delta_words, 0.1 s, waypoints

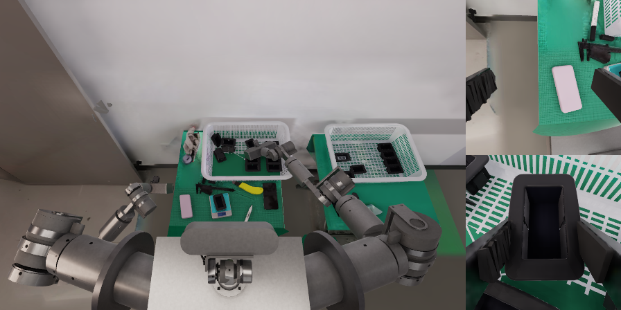R 133 1394 813, -26 76 59, 91 0 40, 49. L -323 1240 495, 14 91 39, 99 -13 -5, 86. Camera 1440, 1 88 48, 100 -1 0

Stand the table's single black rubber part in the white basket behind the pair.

R down 4 near 1 tipaway 0 close 42 L right 0 close 1
